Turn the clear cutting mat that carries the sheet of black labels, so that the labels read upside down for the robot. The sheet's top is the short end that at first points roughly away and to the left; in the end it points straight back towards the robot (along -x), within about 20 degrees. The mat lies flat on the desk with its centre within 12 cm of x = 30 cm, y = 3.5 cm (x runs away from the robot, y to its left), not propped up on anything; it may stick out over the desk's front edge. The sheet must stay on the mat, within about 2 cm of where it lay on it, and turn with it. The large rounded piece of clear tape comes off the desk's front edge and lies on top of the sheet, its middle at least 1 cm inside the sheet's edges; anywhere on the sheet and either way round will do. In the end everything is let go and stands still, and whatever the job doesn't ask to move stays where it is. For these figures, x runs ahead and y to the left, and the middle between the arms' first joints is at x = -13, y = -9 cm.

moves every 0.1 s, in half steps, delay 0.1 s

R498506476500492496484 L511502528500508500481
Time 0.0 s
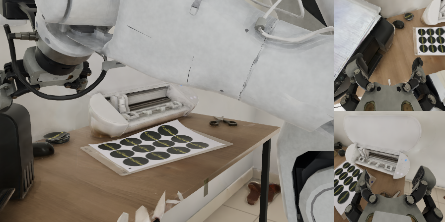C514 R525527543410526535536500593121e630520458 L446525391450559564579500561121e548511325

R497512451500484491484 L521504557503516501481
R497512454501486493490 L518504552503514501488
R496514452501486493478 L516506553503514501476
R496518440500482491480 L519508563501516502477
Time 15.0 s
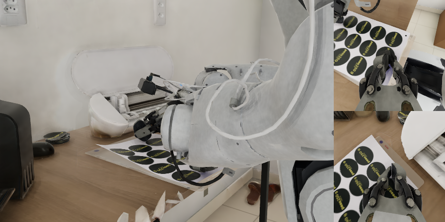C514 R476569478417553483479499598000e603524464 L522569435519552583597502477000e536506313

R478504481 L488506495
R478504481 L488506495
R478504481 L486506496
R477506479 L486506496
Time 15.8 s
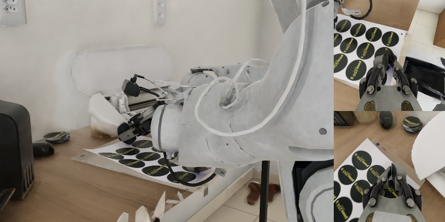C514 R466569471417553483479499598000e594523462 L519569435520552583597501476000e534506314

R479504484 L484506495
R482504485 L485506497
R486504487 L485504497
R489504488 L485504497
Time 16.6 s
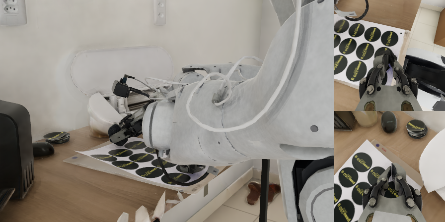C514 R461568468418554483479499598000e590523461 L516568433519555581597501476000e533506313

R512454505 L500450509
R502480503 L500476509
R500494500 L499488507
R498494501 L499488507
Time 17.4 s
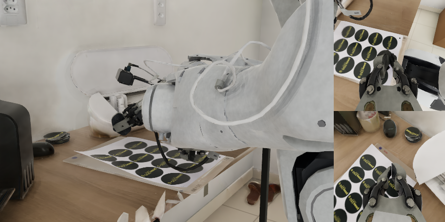C514 R463561468417553482479499598000e593523460 L516562433519554582597501477000e534504312

hold
hold
hold
R519488510500502500514 L488478484490508506514
R538476522500502500509 L478458464480514509508
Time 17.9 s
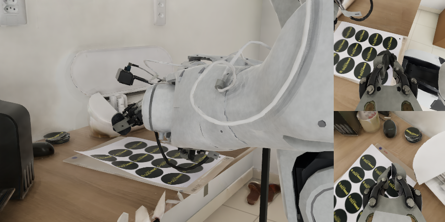C514 R464560468417553483479499598001e593524460 L516561433520555581597501476002e533504311

R533482518500502500506 L475460473487510510505
R535484521500504500509 L473472465487508510500e451472475
R545482527500504500510 L470478448482510508505e436458465
R551480538501504502506 L461476439481514511506
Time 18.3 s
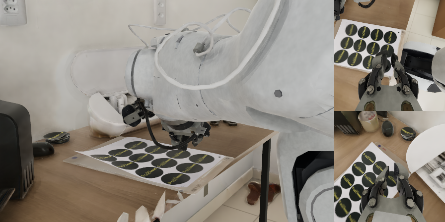C514 R471556473417553484481499598015e600524460 L511554425523565572595502468008e526500307

R533490522 L477484463489508509500
R534492524500504500511 L473490460491506508506
R543486531500504500511 L472494442485510506505e447440468
R550484540500506500506 L462494432482510508500e436424465
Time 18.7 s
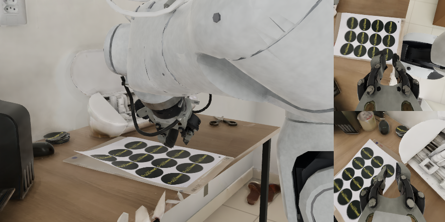C514 R479553478416552486483499599025e607524461 L506551416524572565592503462015e518492302

R535490526 L475496456488506507500
R535492526500504500510 L477498455491506505505
R544488533501506502510 L474500441489508504505
R550488540501506502507 L463502431485508506500e455414477
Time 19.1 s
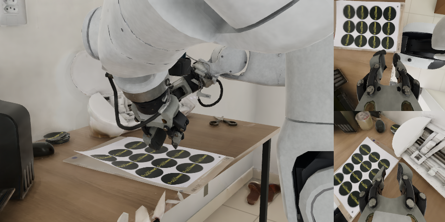C514 R487549485415551489486499599034e613524462 L500549406524578557590504456020e509481297

R534492524 L478504453489504504500e455426486
R534492527500506500511 L476508449487506505500
R542488534500506500510 L473508440487508505500
R551488542500506500506 L463508431485508506500
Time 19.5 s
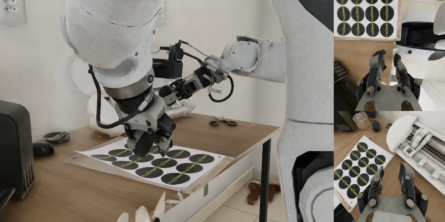C514 R495547491414550491490499599045e620522462 L494549395524584550587504452021e503468294

R535494529 L478508453489506504500e480448497
R534496527500506500510 L476514454489506504507e478454501
R542490534500506500510 L473520440483510507507
R551488542500508500506 L464524433482508508500
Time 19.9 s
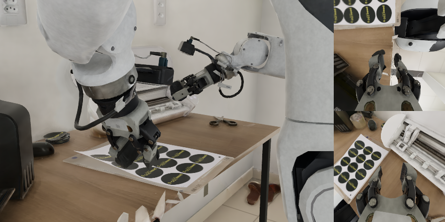C514 R503544498413549494493499600054e626521463 L489551385523588541584503446026e500459293

R535494529 L476516458489504504500
R533496525501504502510 L482522469492502502500e474468510
R535492529499504503510 L484528468490506503500e460460515
R537494532500506500506 L487530464487508505500
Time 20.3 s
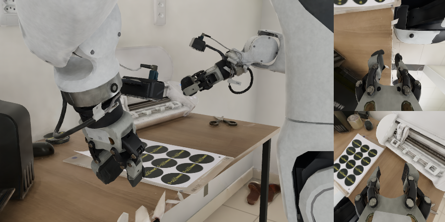C514 R510542504412548498497499600064e632519463 L483555377521592533582502443028e499456294

R531494526 L487524473490504503500
R522496518 L492518482494502501500
R518498515500504500505 L496510489
R516500512500504500505 L500504496
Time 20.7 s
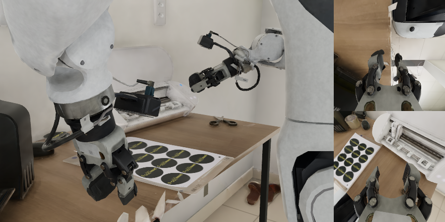C514 R516541509412548500499499600068e635517463 L481559372520594528581500441028e494452296

R512500509 L501502497e490490506
R509498508 L499502498e490488506
R511498507 L502502496
R511500507500502500500 L501502497
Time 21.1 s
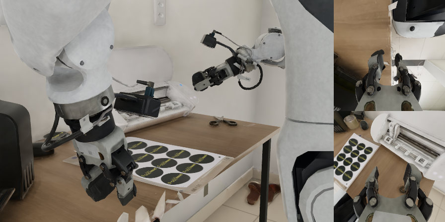C514 R518540511412547501501499600071e636517463 L481559372520594527580500441028e493451297

R509500508
R508500507
R506502503
hold
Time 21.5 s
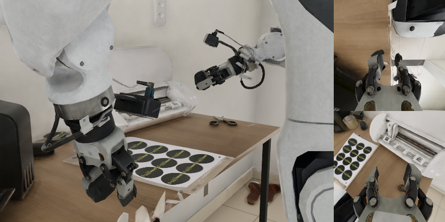C514 R520540512412547502501499600071e637516463 L481559372520594527580500441028e493451297

hold
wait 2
L502516499
L503534498
L506544490498502497494
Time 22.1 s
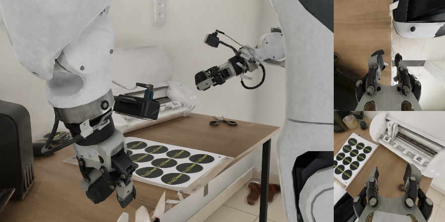C514 R520540512412547502501499600071e638516463 L481561373519594528581501441028e490450299

L509546488498502497494
L507540487497502499492
L508534491496502498495
L504518495497500499480
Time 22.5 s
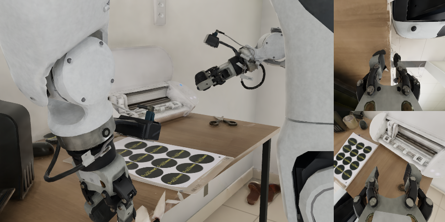C514 R520540512412547502501499600071e638516463 L481569372520594528581500441020e479445308

L502506496498500501482
L501500497500500500493
hold
hold
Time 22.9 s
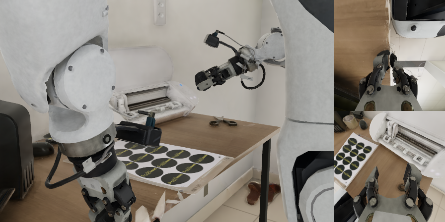C514 R520540512412547502501499600071e638516463 L482571371520594527580500441000e477445311

hold
L500494500
L500486500
L497464502
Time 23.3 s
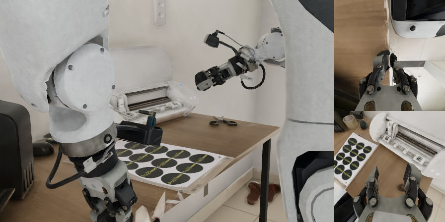C514 R520540512412547502501499600071e638516463 L482570371521594527580499441000e480446308

L494444506
L497428511
L493416516
L489446518506498503500
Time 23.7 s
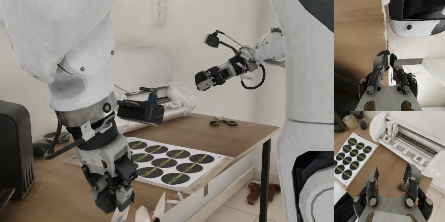C514 R520540512412547502501499600071e638516463 L483559369522594525580497440000e495453296

L492482509
hold
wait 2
L504492519507504505500
L506484538513510511500
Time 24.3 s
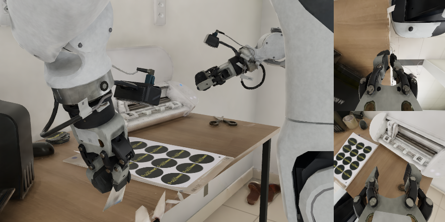C514 R520540512412547502501499600071e638516463 L482554372520594528580501440000e501457292

L508478560520512514500e487486505
L510478570523514517500e474478510
L512488546513512511500
L513492548512512509500
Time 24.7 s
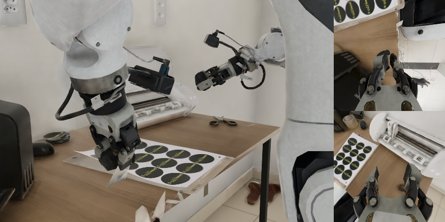C514 R520540512412547502501499600071e638516463 L482550383513591539574518435000e498454294

L510492563517514513500
L512490558516514512500
L512494558516514512500
L511496568517514513500
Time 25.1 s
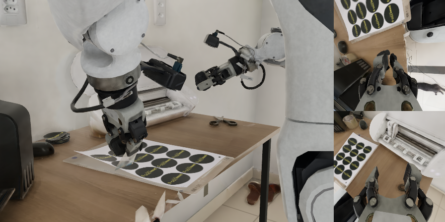C514 R520540512412547502501499600071e638516463 L484549395508587549566532432000e489449300

L517500559514514513500
L519504558513514511500
L518506564514514513500
L514506566514514513500
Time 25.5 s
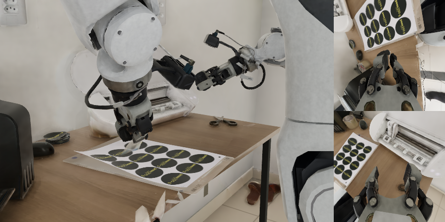C514 R520540512412547502501499600071e638516463 L486548409504581559556547432000e475442315

L514510566514514513500
L512514569514514513500
L513516568516514512500e461512598
L509510541508508507500e474498572
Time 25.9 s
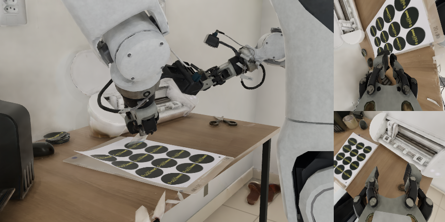C514 R520540512412547502501499600071e638516463 L488549424502573568545560434000e466444331

L508520535507508508500
L505526554513508511500
L512534562513510511500e484530598
L509522536506508506500e491508581
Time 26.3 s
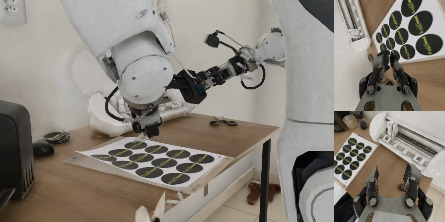C514 R520540512412547502501499600071e638516463 L489553434502567574537568437000e462447345

L506528527504508507500
L503532533508506507500
L507536533507504505500e503526570
L506530527505504504500e506514572
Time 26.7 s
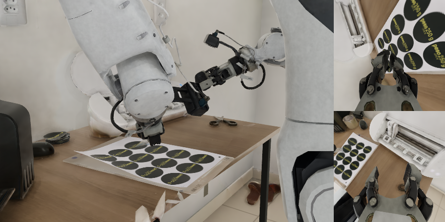C514 R520540512412547502501499600071e638516463 L491558442502563577531573439000e461451358

L504522516500504504500
L501518511502502503500
L500518509e508506542
L502518508e509502548
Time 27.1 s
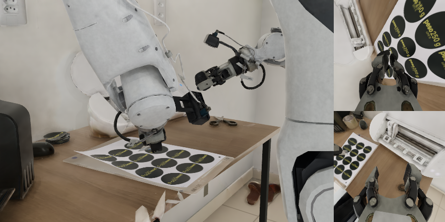C514 R520540512412547502501499600071e638516463 L491562445502562579528575440000e462454368

L501514506501504502500
L498510508
L500512504
L503510505501502502500e509504527
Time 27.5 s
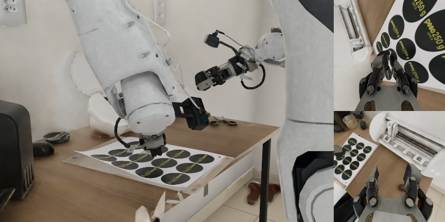C514 R520540512412547502501499600071e638516463 L491565446503561579527576441000e463455373

L502510508e509502532
L500506504
hold
hold
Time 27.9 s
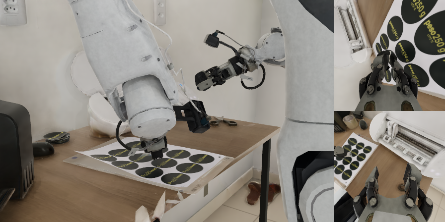C514 R520540512412547502501499600071e638516463 L492567447503561579526576441000e464455377

hold
hold
L498500501501500502517
L500500500501500502517
L500500500500500500513
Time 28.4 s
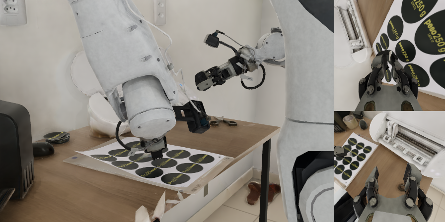C514 R520540512412547502501499600071e638516463 L492567447503561580526577441010e465455377

hold
hold
hold
hold
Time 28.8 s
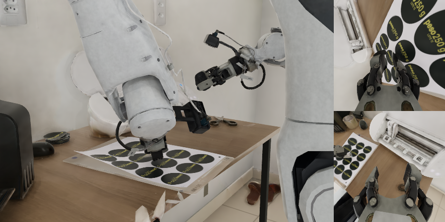C514 R520540512412547502501499600071e638516463 L492567447503561579526576441017e464455377

L501498493500500500507
L500494484500500500507
L497476463498498497512
L494456448495496491508
L491438439489492481513
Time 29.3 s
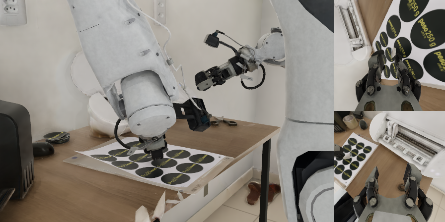C514 R520540512412547502501499600071e638516463 L492564442503561579528575440029e463451373

L487430436483488473509
L484428447483486470511
L485432458486486471507
L485438465484486472509
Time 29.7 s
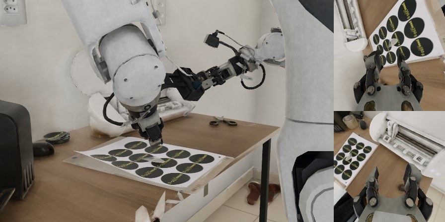C514 R520540512412547502501499600071e638516463 L490551429510570571547559435043e462435358

L486442467483488470506
L484446472487488473507
L483452475486488476505
L490470487493494488500
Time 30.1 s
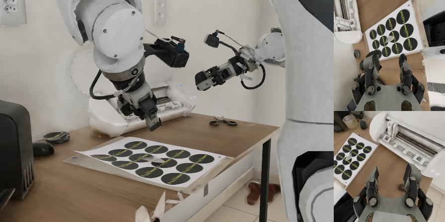C514 R520540512412547502501499600071e638516463 L488541422520575563564538434053e466424345

L494486501e506496485
hold
hold
hold
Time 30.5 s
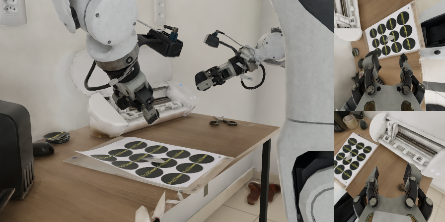C514 R520540512412547502501499600071e638516463 L487538421521575562566536434054e468421342

hold
hold
hold
hold
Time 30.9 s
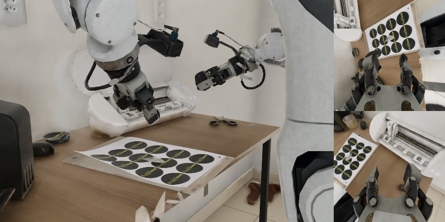C514 R520540512412547502501499600071e638516463 L487538421521575562566536434054e468421342

hold
hold
hold
hold
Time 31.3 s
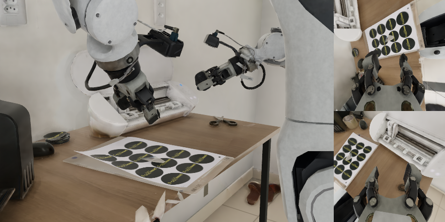C514 R520540512412547502501499600071e638516463 L487538421521575562566536434054e468421342

hold
hold
hold
hold
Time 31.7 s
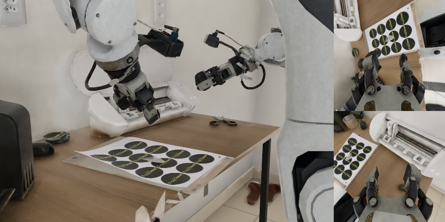C514 R520540512412547502501499600071e638516463 L487538421521575562566536434054e468421342

done
